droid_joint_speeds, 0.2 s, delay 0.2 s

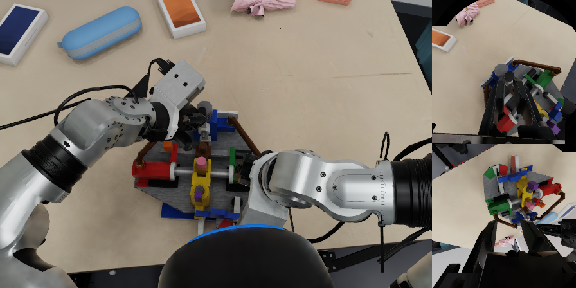R joints -143 -68 109 -42 22 16 59, 233 -57 202, 40 13 -91, 33 90 28, 41. L joints -96 54 -69 7 -91 51 -10, 359 14 183, 40 -60 -69, -81 -58 3, 13. Camera 37 23 696, 46 -5 -89, -11 -99 0

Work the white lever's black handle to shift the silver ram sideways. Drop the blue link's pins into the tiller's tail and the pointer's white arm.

[0.24, -0.48, 0.02, 0.74, 0.36, -0.95, 0.17, 0.48, 0.00, 0.00, 0.00, 0.00, 0.00, 0.00, 0.00, 1.00]
